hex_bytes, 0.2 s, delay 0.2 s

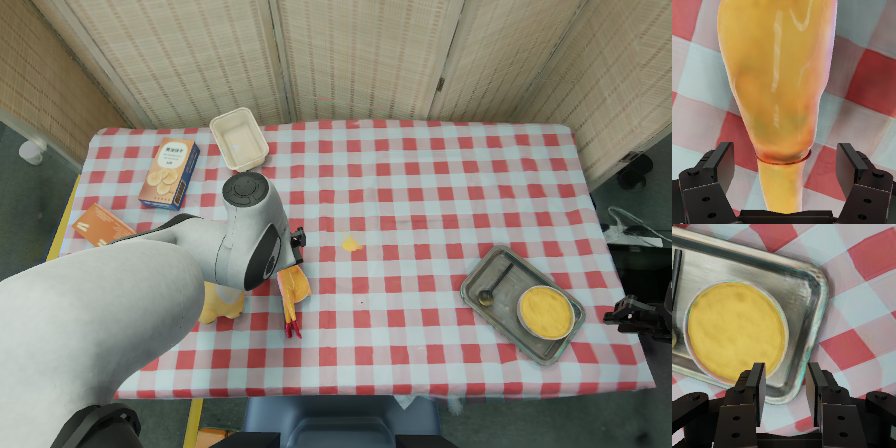R 514 693 85, -17 98 9, 86 19 -48, 25. L -144 805 254, 0 100 0, -93 0 -36, 60. Camera 864, -2 92 38, 100 2 0

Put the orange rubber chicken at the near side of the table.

800800800800800800B397FB80785980080080056F
